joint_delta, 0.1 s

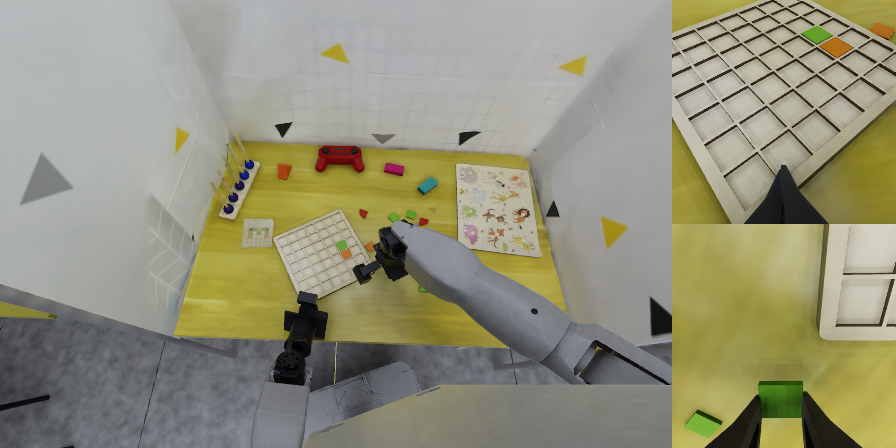R joints 0 -26 31 94 69 -23 83, 397 -184 40, -3 -8 -100, 99 13 -4, 24. L joints -23 10 -20 -91 -4 6 7, 389 37 23, 74 -43 -51, -50 -86 -1, 0. Torso joints -140. Base. Head -17 64. Camera 178 37 886, 42 -13 -90, -31 -95 -1

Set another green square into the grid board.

R452515552478515467528498 L498499500495499520498500
